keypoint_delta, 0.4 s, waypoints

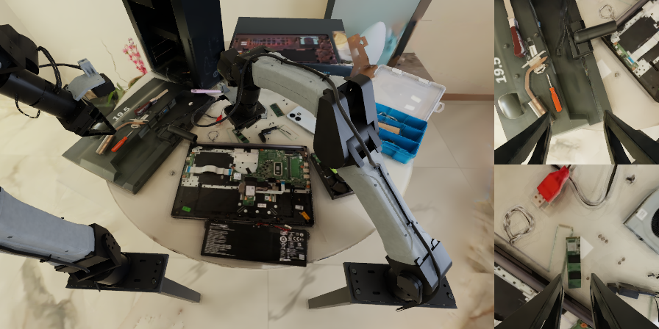R -29 511 494, -15 97 17, 81 2 59, 32. L -357 384 392, 29 90 32, 71 2 -70, 57. Camera 556, -2 82 57, 100 3 0

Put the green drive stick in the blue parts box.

R497499498502501503502499504 L479479504495494553446494509
